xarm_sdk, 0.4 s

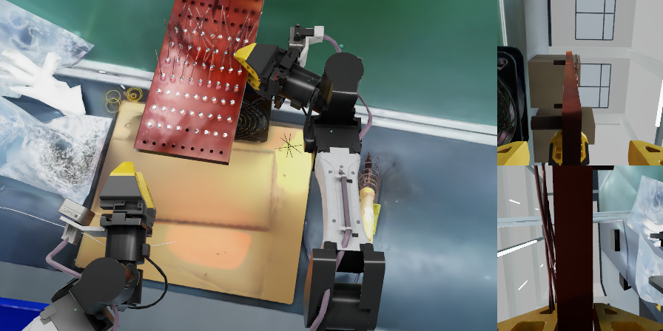R 548 -9 296, 32 95 -1, -4 0 -100, 13. L 315 121 308, 99 16 2, -3 4 100, 51. Camera 95 -97 1102, 32 6 -95, 17 -99 0
right.set_servo_cartesian([547.7, -8.7, 296.4, -90.8, 2.3, -18.6])
right.set_gripper_position(121)
left.set_servo_cartesian([315.3, 121.2, 307.9, 88.6, 2.3, 98.9])
left.set_gripper_position(462)

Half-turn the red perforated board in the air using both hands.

right.set_servo_cartesian([547.7, -8.7, 296.4, -90.8, 2.3, -18.7])
right.set_gripper_position(0)
left.set_servo_cartesian([328.9, 111.0, 294.6, 90.7, -0.8, 106.9])
left.set_gripper_position(471)
